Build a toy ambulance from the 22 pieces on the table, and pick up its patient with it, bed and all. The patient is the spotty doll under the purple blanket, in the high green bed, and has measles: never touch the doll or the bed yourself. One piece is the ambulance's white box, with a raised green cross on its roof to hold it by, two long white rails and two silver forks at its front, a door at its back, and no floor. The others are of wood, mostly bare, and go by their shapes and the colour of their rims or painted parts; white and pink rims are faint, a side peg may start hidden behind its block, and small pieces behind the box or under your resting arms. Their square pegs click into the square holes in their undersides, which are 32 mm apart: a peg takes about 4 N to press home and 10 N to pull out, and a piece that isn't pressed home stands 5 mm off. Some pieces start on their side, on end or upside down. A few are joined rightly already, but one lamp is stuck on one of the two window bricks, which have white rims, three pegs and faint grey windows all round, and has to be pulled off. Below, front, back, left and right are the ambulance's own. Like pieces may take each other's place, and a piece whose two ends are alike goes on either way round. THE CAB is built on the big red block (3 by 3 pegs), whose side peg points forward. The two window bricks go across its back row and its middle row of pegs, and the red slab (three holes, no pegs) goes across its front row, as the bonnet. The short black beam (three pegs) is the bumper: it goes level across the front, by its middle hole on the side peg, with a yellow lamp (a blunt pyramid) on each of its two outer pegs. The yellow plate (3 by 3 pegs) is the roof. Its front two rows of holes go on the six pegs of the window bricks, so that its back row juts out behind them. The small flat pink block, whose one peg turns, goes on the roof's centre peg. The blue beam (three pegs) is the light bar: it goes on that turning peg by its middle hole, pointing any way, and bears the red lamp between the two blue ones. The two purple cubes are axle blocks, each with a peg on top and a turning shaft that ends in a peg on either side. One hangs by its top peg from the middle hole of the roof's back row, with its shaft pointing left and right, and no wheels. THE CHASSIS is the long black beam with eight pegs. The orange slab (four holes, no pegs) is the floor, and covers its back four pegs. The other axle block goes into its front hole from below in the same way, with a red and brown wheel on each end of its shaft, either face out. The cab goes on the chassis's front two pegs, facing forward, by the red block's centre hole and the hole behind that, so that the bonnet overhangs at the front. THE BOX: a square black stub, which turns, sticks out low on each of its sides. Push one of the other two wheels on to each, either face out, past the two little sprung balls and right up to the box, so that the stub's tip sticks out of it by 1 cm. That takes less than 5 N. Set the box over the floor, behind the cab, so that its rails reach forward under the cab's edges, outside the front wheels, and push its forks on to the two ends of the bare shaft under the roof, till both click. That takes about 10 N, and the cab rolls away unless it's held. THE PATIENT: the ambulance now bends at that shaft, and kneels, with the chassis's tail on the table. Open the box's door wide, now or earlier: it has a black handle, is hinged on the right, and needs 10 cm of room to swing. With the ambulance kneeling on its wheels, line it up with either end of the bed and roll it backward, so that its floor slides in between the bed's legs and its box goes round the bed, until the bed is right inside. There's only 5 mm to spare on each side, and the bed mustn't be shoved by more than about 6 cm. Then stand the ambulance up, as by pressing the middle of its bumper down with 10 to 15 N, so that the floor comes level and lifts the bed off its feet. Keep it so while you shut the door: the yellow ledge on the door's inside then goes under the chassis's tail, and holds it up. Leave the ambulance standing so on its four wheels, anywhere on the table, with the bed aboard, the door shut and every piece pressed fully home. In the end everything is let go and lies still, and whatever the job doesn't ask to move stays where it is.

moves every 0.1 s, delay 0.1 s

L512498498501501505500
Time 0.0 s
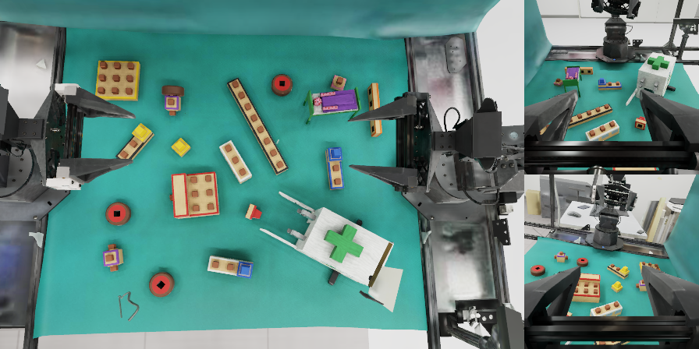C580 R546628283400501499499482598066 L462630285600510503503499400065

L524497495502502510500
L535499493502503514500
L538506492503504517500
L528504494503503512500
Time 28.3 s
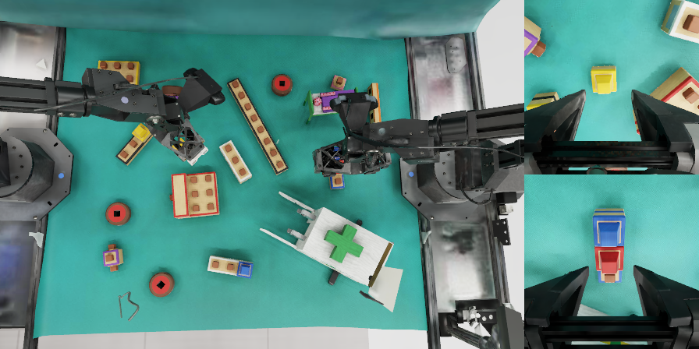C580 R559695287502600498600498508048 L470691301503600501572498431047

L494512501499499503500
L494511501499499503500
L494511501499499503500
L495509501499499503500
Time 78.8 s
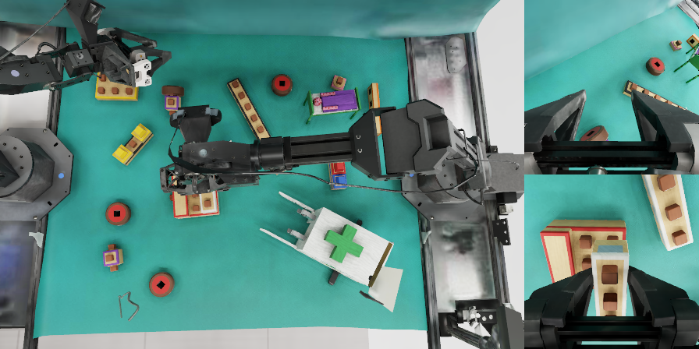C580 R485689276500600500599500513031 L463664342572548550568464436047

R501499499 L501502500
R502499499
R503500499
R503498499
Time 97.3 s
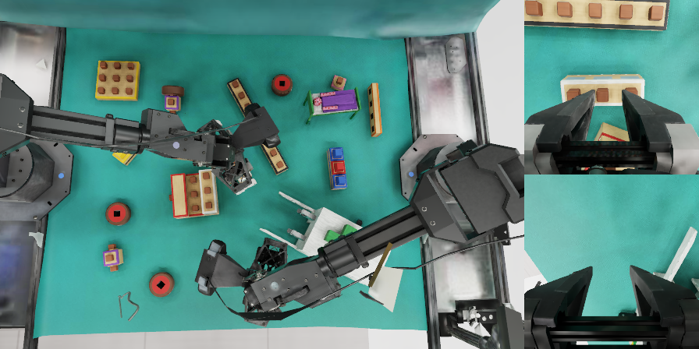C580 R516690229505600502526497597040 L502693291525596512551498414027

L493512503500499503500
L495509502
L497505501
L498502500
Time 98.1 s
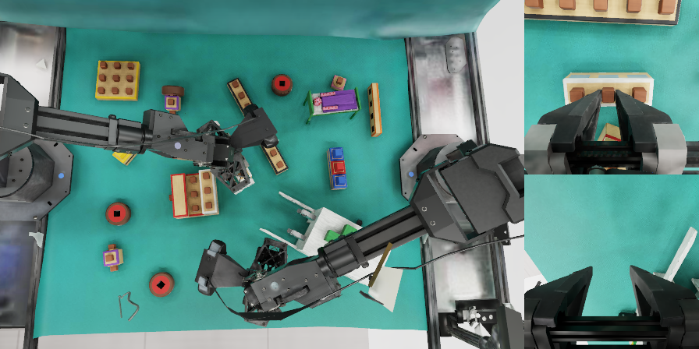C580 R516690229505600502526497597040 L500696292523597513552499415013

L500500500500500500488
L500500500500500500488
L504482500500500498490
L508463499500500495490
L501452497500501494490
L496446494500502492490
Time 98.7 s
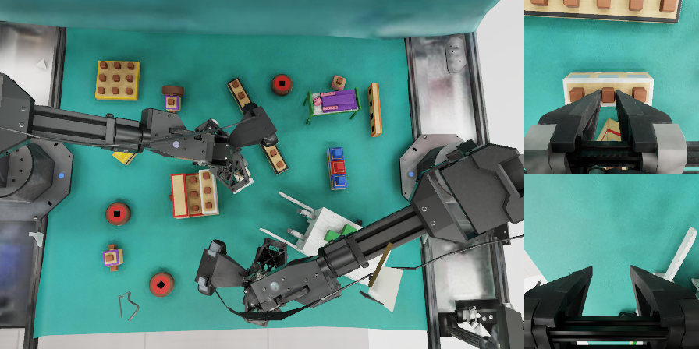C580 R516690229505600502526497597040 L499690292523596513553499415013

L486442492500504490490
L478440490500505489490
L473438488500505487490
L468439487500506487490
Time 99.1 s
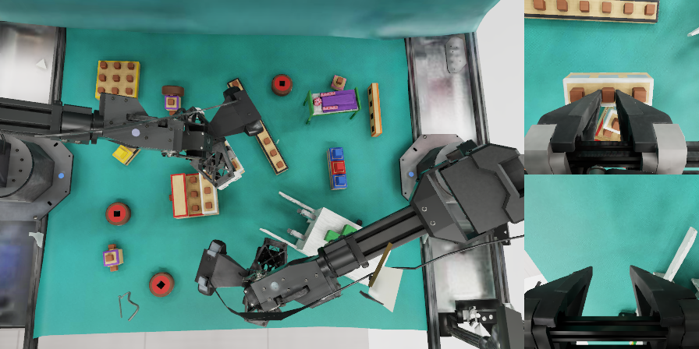C580 R516690229505600502526497597040 L493671291534593512550493414013

L463443486501507486490
L459447486501507486490
L460462482501510489490
L463475479502513493490
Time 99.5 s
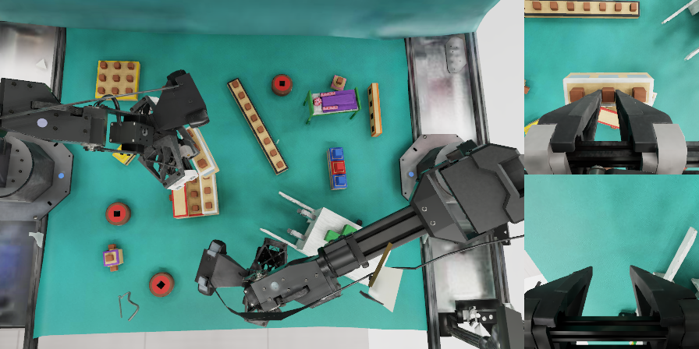C580 R516690229505600502526497597040 L479653287549587510542486410013

L466485478502513495490
L470498474503517499490
L472507471503520502490
L492520474503516508490
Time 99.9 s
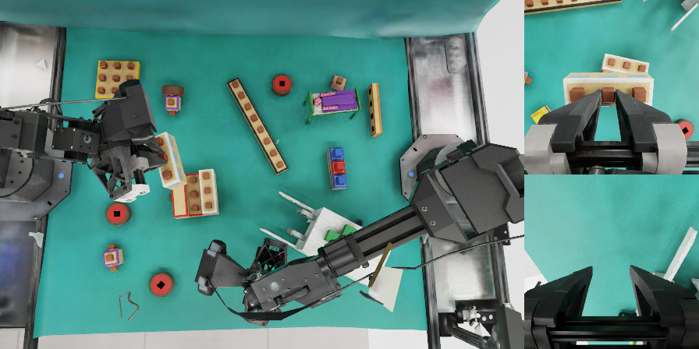C580 R516690229505600502526497597040 L469650281553585505528488405013

L511527479502511511490
L522530485502508512490
L524529487502507510490
L523530488502505510490
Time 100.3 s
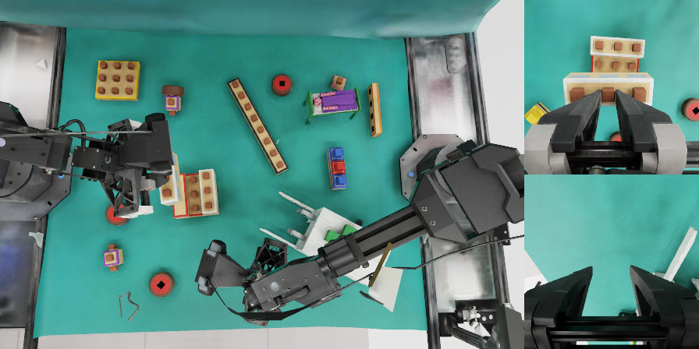C580 R516690229505600502526497597040 L470660276541591502517494402013

L521531488502505509490
L516520490501504505490
L510517492501504503490
L507515494500503502490
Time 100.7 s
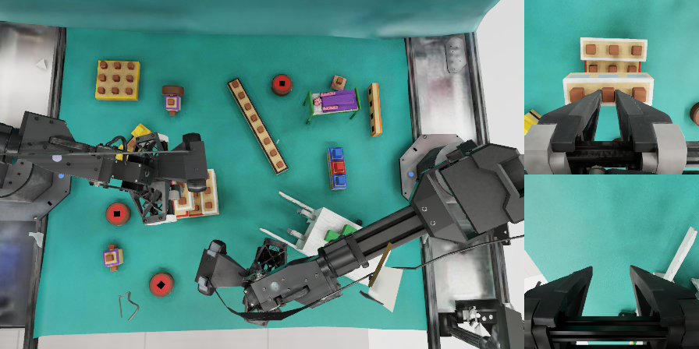C580 R516690229505600502526497597040 L474671273531595503515498401013

L506516494500503502490
L504514494500502502490
L503513494500503502490
L502511495
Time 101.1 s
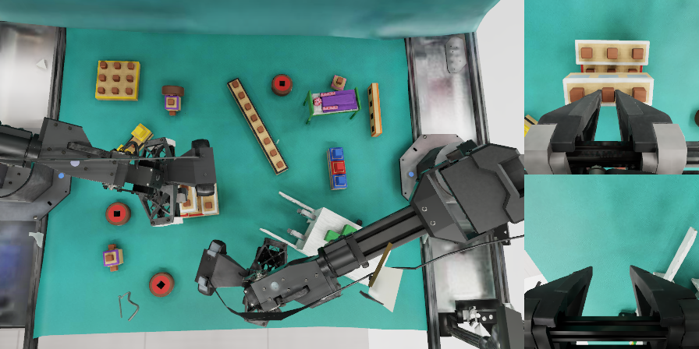C580 R516690229505600502526497597040 L476677273528596502514498401013

L501510495500502501490
L500510496
L500510496
L500510497
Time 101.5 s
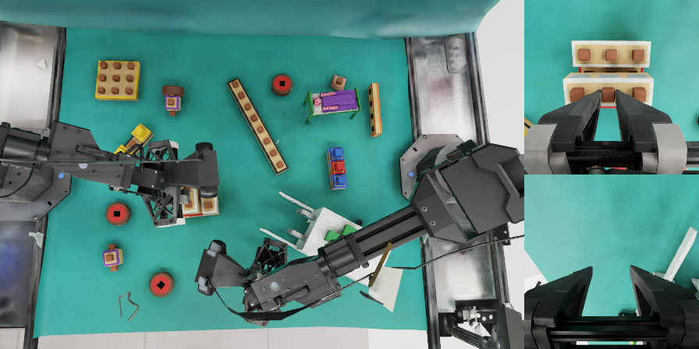C580 R516690229505600502526497597040 L476679273527596502513499401013

L500508497
L500505497
L500503497
L500502497
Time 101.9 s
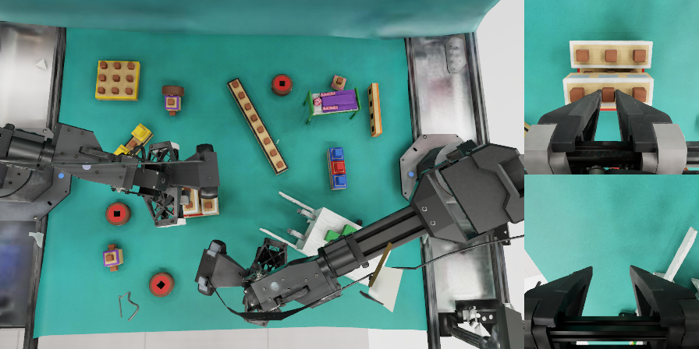C580 R516690229505600502526497597040 L476681273527596502513499401013

L500502497
L500501497
L500501497
L500501498
L499501498
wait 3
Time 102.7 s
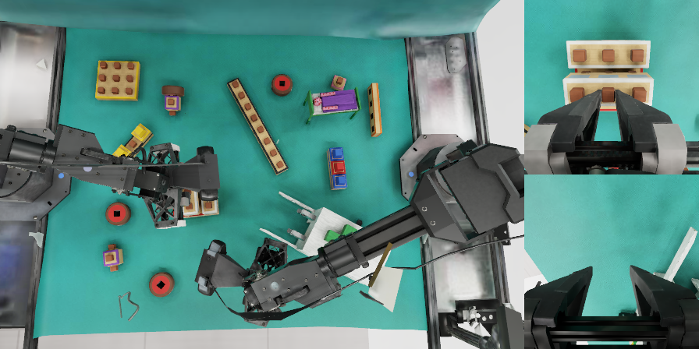C580 R516690229505600502526497597040 L476681272527596502512499401013

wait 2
L505496500
L511492500500500498490
L508494500
L505498500500500499490
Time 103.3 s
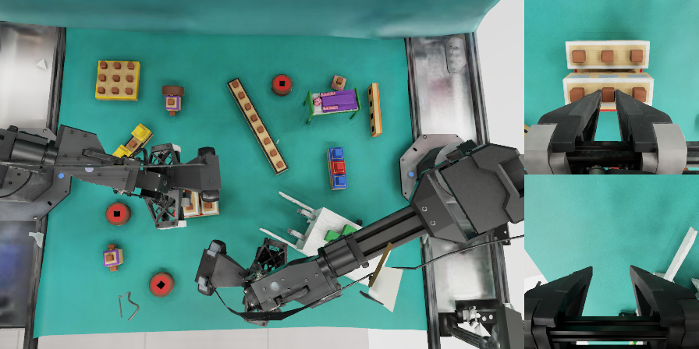C580 R516690229505600502526497597040 L476681272527596502512499401013

L502501501
L500503502500500501490
L500505501
L500507502
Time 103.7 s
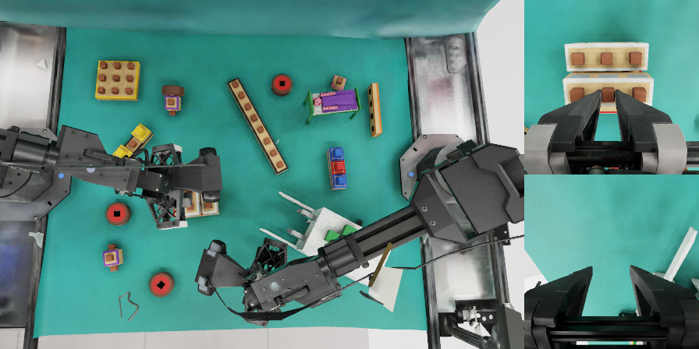C580 R516690229505600502526497597040 L477682272527596502511499401013

L500505502
L501502502
L501500502
L501500502
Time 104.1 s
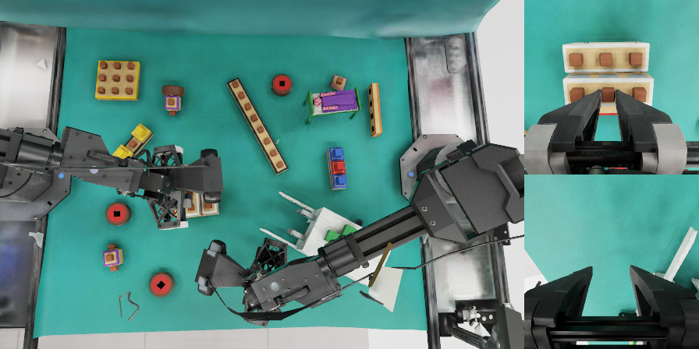C580 R516690229505600502526497597040 L477683272526597502511499401013

L500500502
L501499502
L501499502
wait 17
L504498500500500498490
L506497500
L508496500500499498490
L507496501
L502500501
L499502501
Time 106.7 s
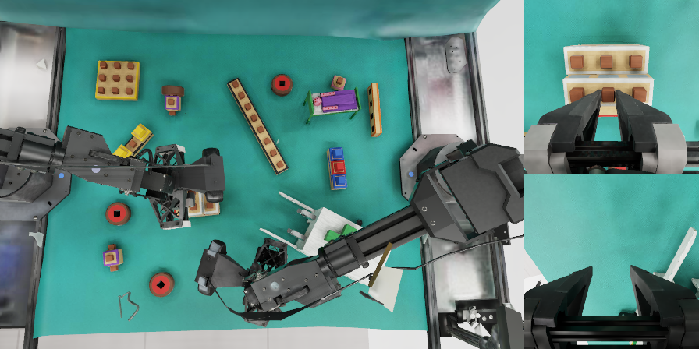C580 R516690229505600502526497597040 L478683272527596502512499401013

L497504502501499501490
L496504501
L495505501
L496505501
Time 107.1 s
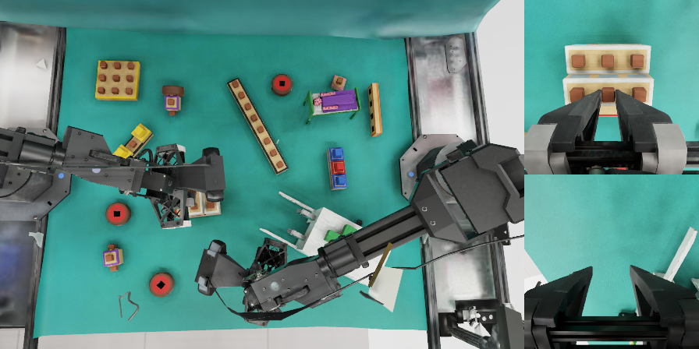C580 R516690229505600502526497597040 L478683272527596502512499401013

L496507500
L496506500
L497506500
L496506500
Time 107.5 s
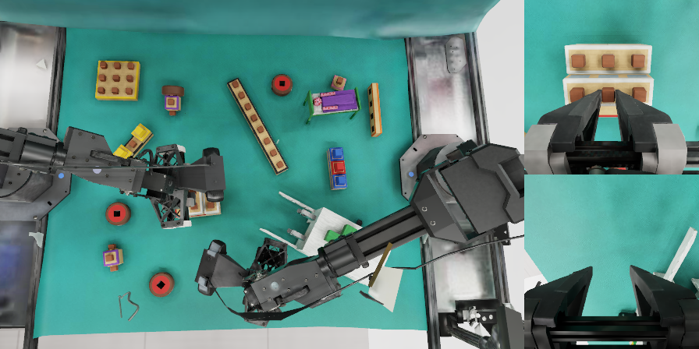C580 R516690229505600502526497597040 L478684272527596503512499401013

L496507500
L496506500
L496506500
L496506500
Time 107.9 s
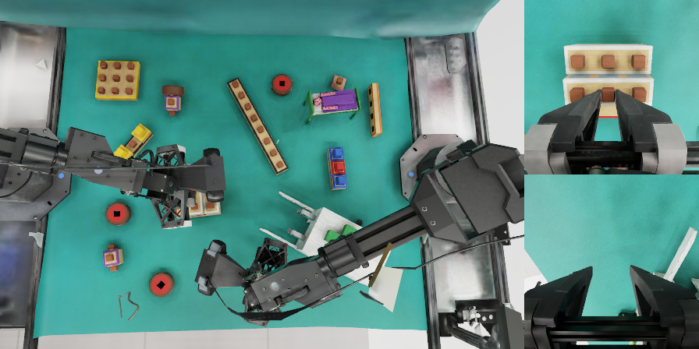C580 R516690229505600502526497597040 L478684272527596503512499401013

L496507500
L496507500
L495508500
L496508500
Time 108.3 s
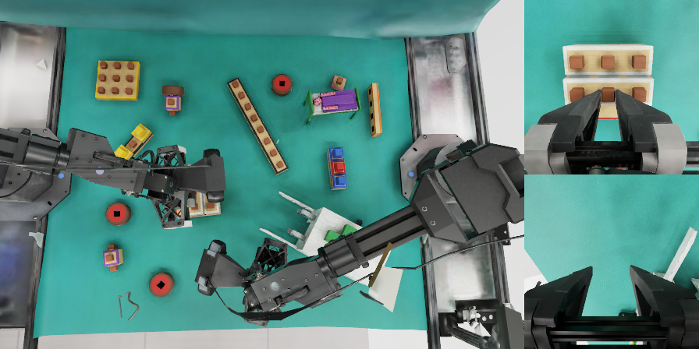C580 R516690229505600502526497597040 L478685272527596503512499401013

L496507500
L496507500
L495507500
L494507500
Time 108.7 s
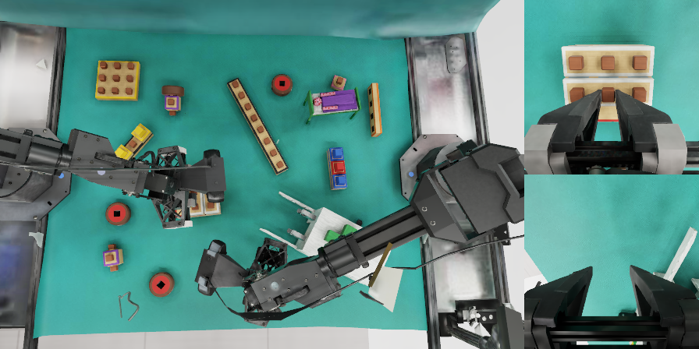C580 R516690229505600502526497597040 L478686272527596503512499401013

L493508500500500502490
L500500500500500500490
L500500500
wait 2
L499502501
L499504500
L499505500
L499506500
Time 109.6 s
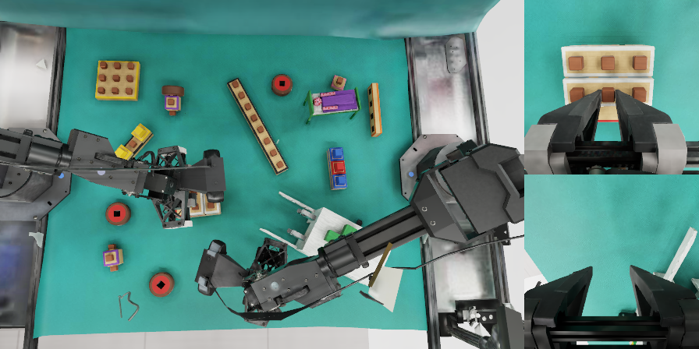C580 R516690229505600502526497597040 L479686272528596502512499401013

L497508501
L494510501500499503490
L493511501500499503490
L492513501500499504490
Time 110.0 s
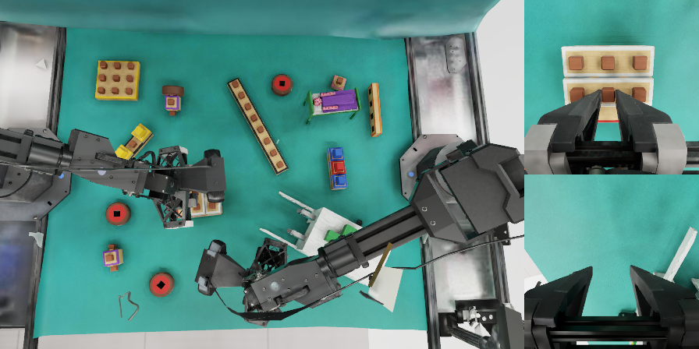C580 R516690229505600502526497597040 L479687272529596502512499401013

L491514501501499504490
L490515501501500505490
L489515501501500505490
L488516501501500505490
L488516501500500505490
L486518501500500506490
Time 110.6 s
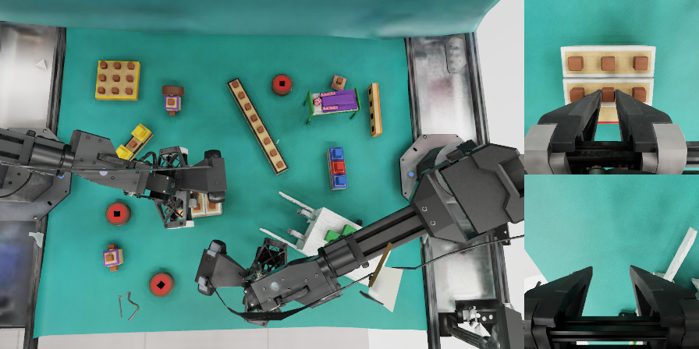C580 R516690229505600502526497597040 L479687272528596502512499401013

L486517502501499506490
L485518501501499506490
L500500500500500500490
L500500500
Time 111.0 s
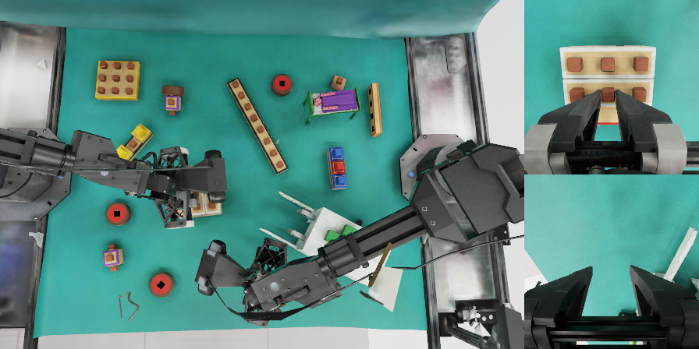C580 R516690229505600502526497597040 L479688272528596502512499401013

L498503500
L498503500
R500486505500503503500 L497502500500500501514
R501472510500505506500 L498503500500500501512
R502466513500506507500 L498502500500500501510
R504465518500507507500 L498502501
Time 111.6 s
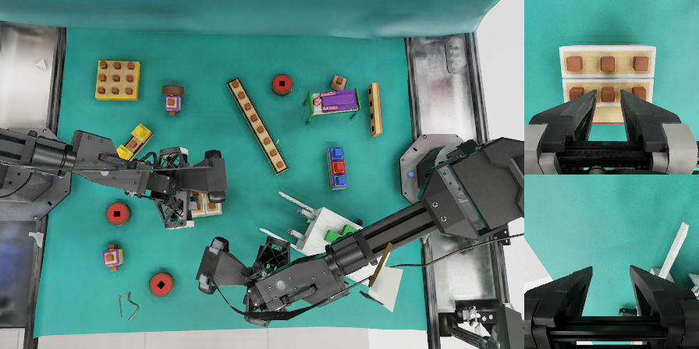C580 R516682230499600501530499596040 L479688272528596502512499401023

R506467522500508507500 L498502500
R507468525500509507500 L498502500
R509470527500510507500 L500495499500500499500
R512471528500511507500 L502489498
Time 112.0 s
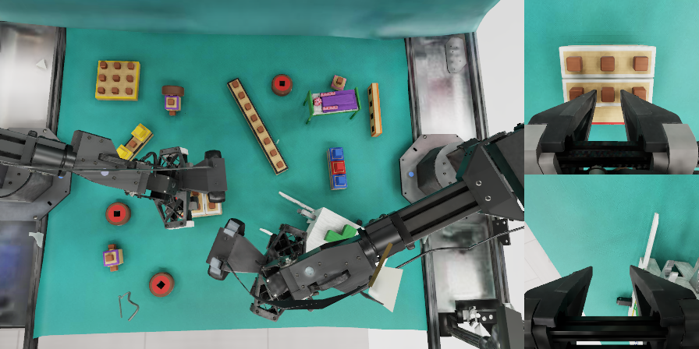C580 R518671235491600500537503593040 L479688272528596502512499401024

R512473529500511507500 L504484498500500497500
R515479531501512507500 L503477497500500496500
R518483535502514506500 L503471497499501495500
R518489533503513505500 L502472496499500496500
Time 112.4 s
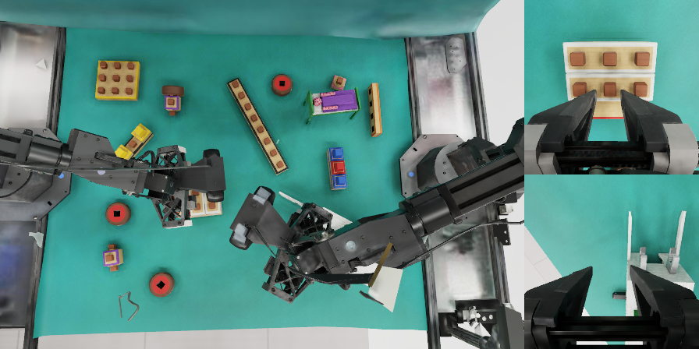C580 R524659245480598502550509586040 L478685273527596503512499401024

R519493534503514504500 L500482498499500498500
R521496537503515504500 L498494499500500499500
R519499535503514503500 L499497498500500499500
R520500534502513504500 L500497498
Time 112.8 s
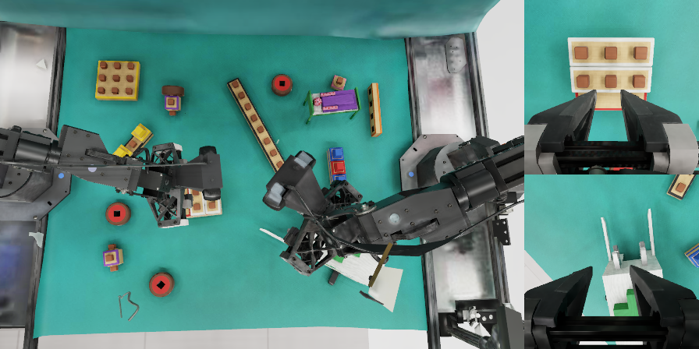C580 R530654256474596507563512576040 L477682273527596503513500401024

R523503535502514504500 L500497499
R521503531502513504500 L500497498
R522506533503514503500 L501496498
R525507533503514504500 L500496498
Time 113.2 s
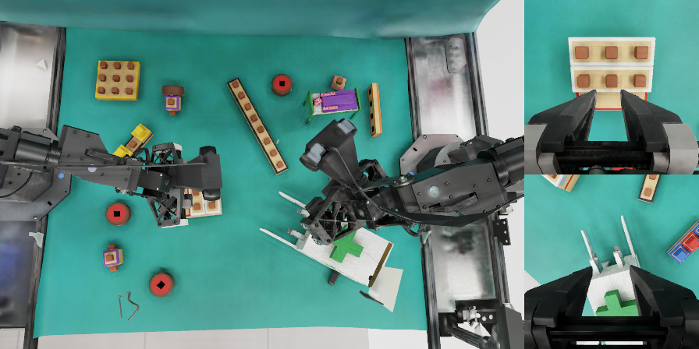C580 R538652266468594512574517565040 L477683273527596503512500401024

R522509530503512503500 L500496498
R523510531503513503500 L500496498
R526512532502515503500 L500497498
R523513529502513503500 L501498498
